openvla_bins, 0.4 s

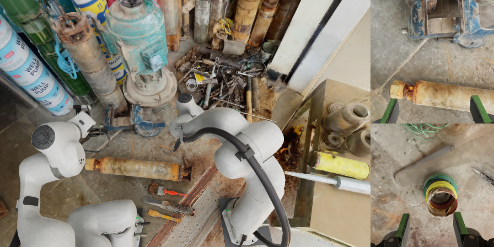R 10 48 1234, 3 49 87, 99 -16 5, 54. L -409 39 910, -3 0 100, 100 -7 3, 85. Camera 1213, -2 -48 -88

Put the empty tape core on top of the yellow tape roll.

128 124 110 129 128 128 255 128 128 128 128 128 128 255
